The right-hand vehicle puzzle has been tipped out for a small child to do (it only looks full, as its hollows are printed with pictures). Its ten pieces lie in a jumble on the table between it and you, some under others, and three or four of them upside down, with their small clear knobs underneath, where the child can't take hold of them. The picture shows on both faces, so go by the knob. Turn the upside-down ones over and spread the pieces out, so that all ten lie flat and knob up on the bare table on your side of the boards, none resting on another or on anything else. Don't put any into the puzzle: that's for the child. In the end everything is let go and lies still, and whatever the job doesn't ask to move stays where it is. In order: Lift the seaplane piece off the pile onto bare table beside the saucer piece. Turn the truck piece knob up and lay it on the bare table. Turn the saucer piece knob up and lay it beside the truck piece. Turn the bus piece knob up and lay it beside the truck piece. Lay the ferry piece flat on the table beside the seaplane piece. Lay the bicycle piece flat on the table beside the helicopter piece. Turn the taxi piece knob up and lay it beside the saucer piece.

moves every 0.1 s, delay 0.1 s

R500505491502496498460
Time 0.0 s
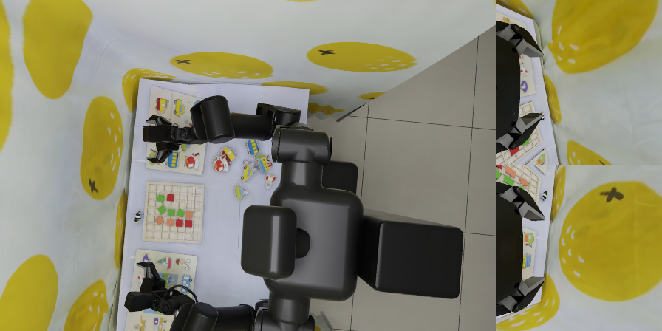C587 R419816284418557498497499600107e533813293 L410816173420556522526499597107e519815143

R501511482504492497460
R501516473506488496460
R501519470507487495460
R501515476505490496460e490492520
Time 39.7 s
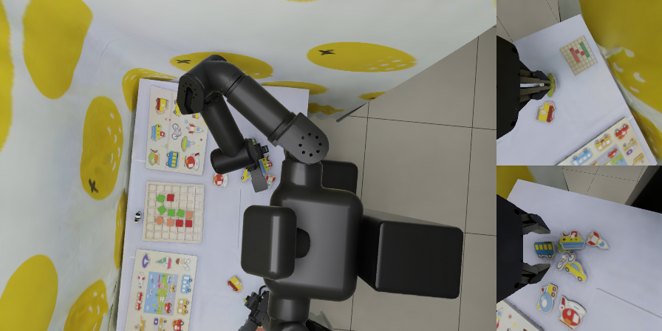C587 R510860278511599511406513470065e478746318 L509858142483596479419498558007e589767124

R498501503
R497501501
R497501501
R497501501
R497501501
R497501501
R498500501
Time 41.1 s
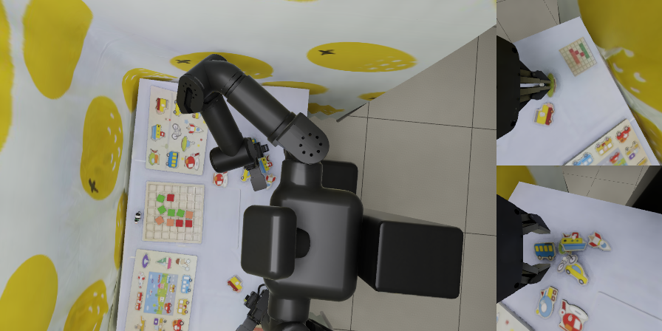C587 R510861279515598512406518471065e478745317 L508859142484596477419500558007e588770124

R495508498503498490500 L500510501
R496509499502498492500 L500509501
R498509501502499494500 L500508502
R502510502502500496500 L500510502
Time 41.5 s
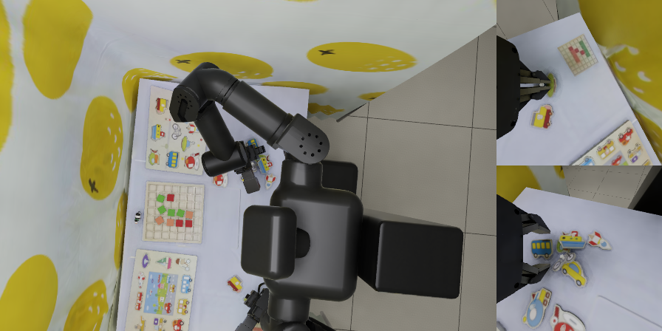C587 R509864278527595516410531470065e474745311 L508863142484596477419500558007e588771125

R502512502 L499512501
R503508501500500500465 L500507501500500501517
R502503500500500500465 L500502501500500501517
R501500500500500500475 L501500502500500500513
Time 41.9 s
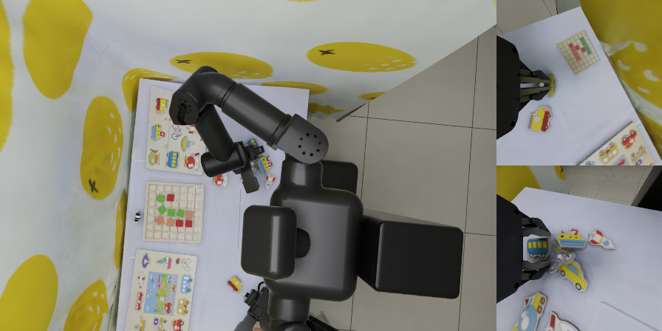C587 R510867279529594517410533471045e473747310 L508866142483596476419500558019e588773126

R500500500500500500487
R500500500500500500487
R500500500500500500487
hold
R500485500 L500485500
R500470500 L500470500
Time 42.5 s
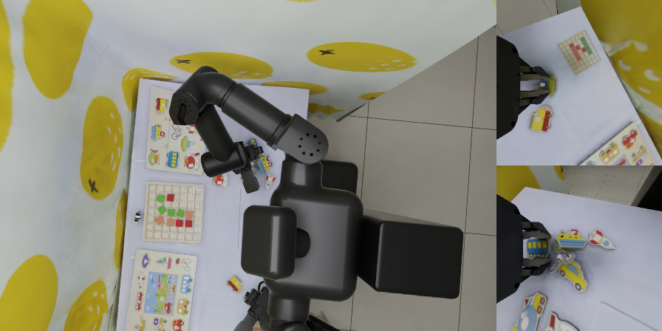C587 R510866279529594517410533471045e474746310 L508865142483596476419500558022e588773126

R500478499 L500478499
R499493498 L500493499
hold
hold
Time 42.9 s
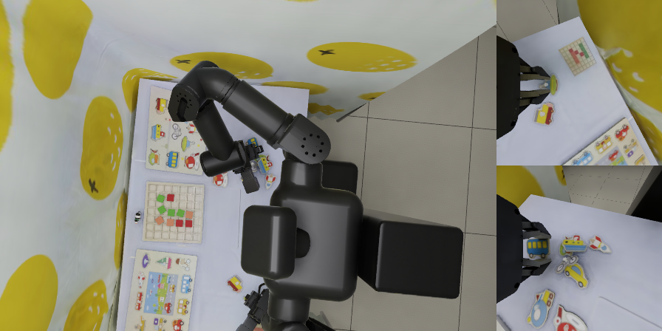C587 R510860279529594517410533471045e474741312 L508859142483596477419500558022e589768125

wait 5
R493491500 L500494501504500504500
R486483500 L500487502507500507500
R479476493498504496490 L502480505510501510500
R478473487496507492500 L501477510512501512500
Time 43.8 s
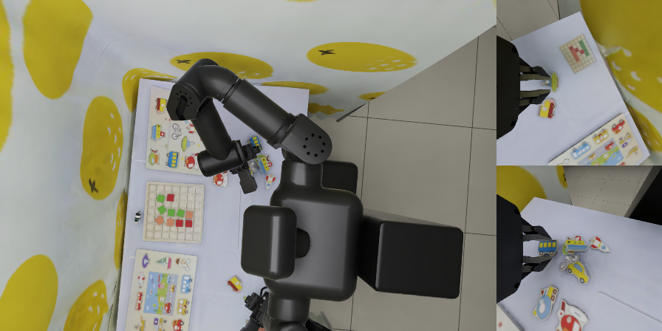C587 R508855278532593516411536471033e475737312 L507855143475596484420488558022e591762124

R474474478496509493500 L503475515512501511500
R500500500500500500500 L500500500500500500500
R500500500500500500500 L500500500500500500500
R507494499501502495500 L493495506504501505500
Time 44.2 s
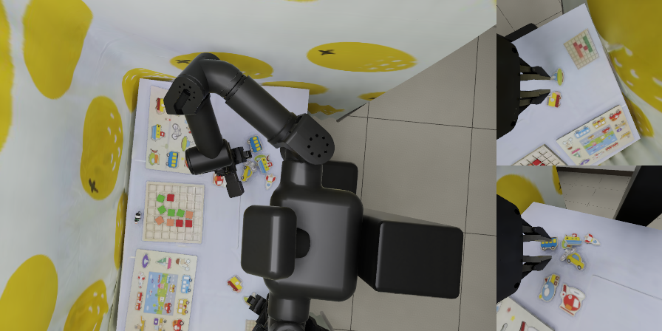C587 R504849274539591511412541476031e476730313 L507850146466594494422476558022e593751123

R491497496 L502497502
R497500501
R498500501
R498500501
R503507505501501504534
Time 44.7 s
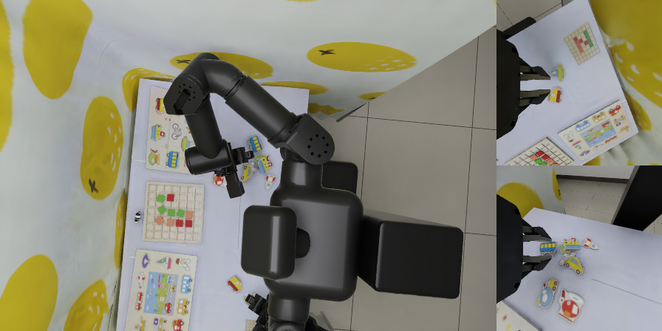C587 R504848273541590511413543477031e476731313 L507849148464593497423472557022e593750123

R507514510502501508534
R516520514503500511524
R519523517503500513508
R521523515503501513500
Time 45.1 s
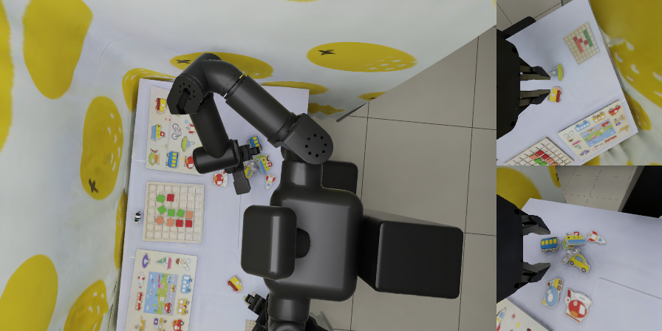C587 R506856279524596514406526478063e477738315 L507849148464593496423472557022e593750123

R519523513504502513500
R513523507503501509500
R508524503502500506500
R502520503501500504500
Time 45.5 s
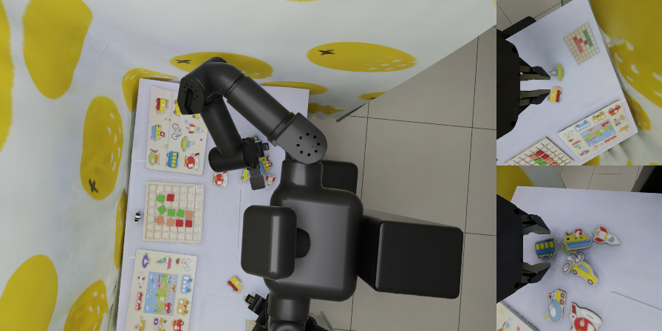C587 R510865283508598518403511480064e479751317 L507849147464593496423472557022e593750123

R504515502
R501508502500501500467
R500503501500500500467
R499501501500500500476
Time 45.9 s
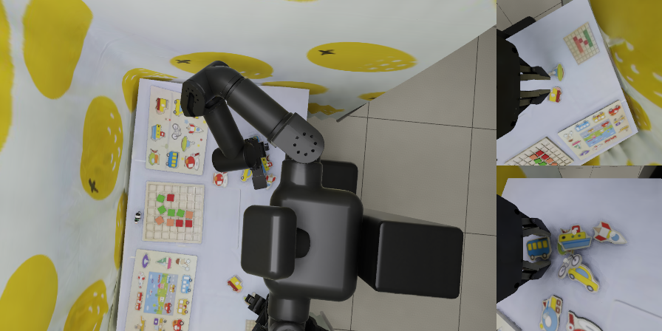C587 R511869283507598518403511480047e479755317 L507849147464593496423472557022e593750123

R499501501500500500485
R499501501500500500485
R499501501500500500485
R499486502
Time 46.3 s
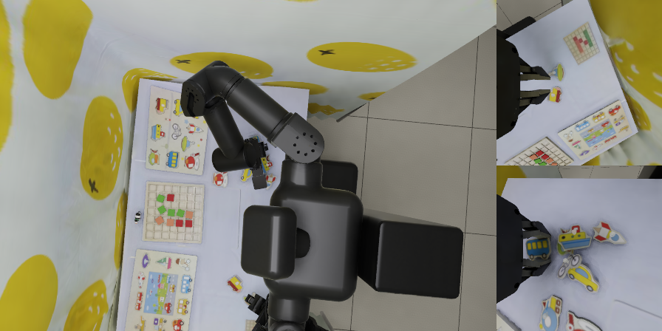C587 R511869283508598518403511480047e479754317 L507849147464593496423472557022e593750123

R499471502
R498478500
R496493498
hold
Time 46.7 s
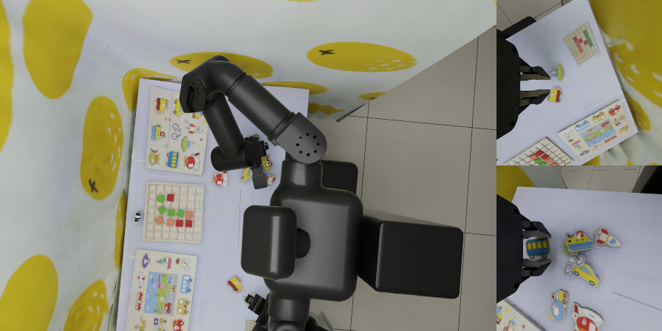C587 R511861283508598518403511480046e480750319 L507849147464593496423472557022e593750123

hold
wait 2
R493489499 L496497505503500502500
R488478497 L492494510506499505500
R480477486496500499490 L489492512508499506500
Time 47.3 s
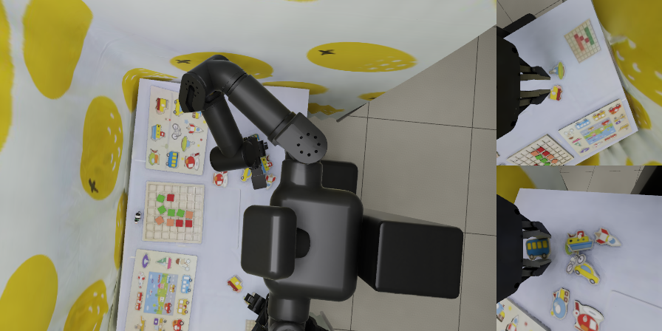C587 R509857283508598518403512481046e480746319 L505848150460592500424467556022e593750123

R477481478493500497490 L489491514508499505500
R474483475492500497490 L488490514508500506500
R484490485495500499490 L492494508505500504500
R483492484495500499490 L493494508504500503500
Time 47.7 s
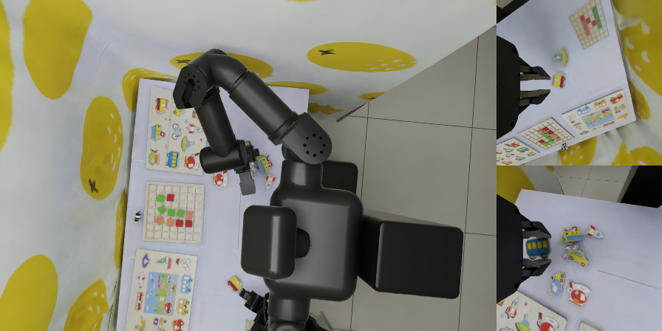C587 R502851274513599509403515479046e479736319 L501845155454588510426455550022e593750123

R482491476493500496490 L488492513506500504500
R474490471492500497490 L485490517508500506500
R482494481495500499490 L490493512505500504500
R482494481495500499490 L491493511505500504500
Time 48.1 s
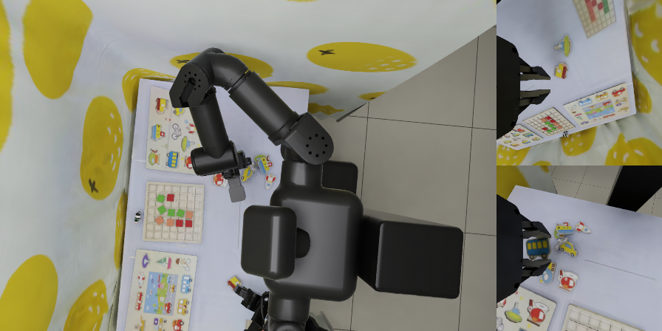C587 R496848265518598500404518478046e479732318 L496842159448584516429447546022e593751123

R481492475493500496490 L488491514507500505500
R474490471492500497490 L487490516508499506500
R482493482495500498490 L491493511506500504500
R484493481495500498490 L492494510506500503500
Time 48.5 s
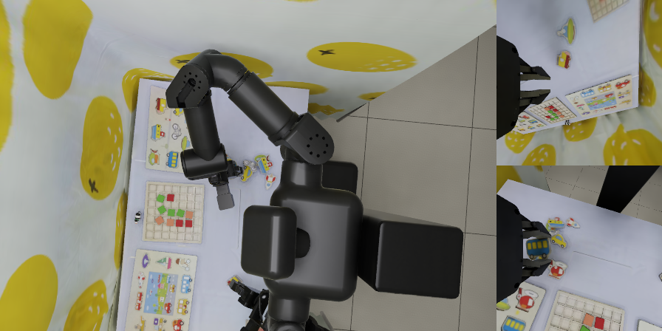C587 R490845256524597492405521476046e478730316 L492839164443579523432439540022e593753123

R482491474493500497490 L489493512507500505500
R478490469492500497490 L488492514507500506500
R485494480495500498490 L493496510505500503500
R486494480495500497490 L493496509505500503500
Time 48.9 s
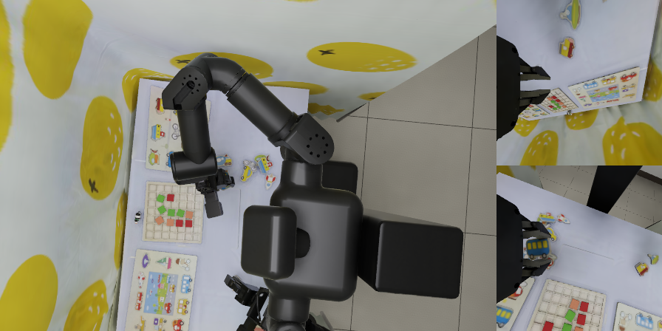C587 R483841247528595483406523474046e477730314 L488837169438572530436431534022e592756123

R485491474493500495490 L491494511507500505500
R481490469492500496490 L490493513508500506500
R487494480495500498490 L494496509505500504500
R488494479494500497490 L493496509506500504500
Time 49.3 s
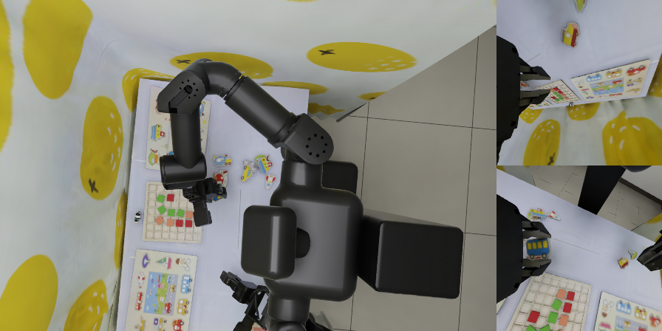C587 R478838237533591475408526472046e475731311 L485834173433565535441424527022e592759124

R487491473492500495490 L491494511508499505500
R483490470492500496490 L490494512508500505500
R484490470491500495490 L490494512509500506500
R484490468490500494490 L489494512510500507500
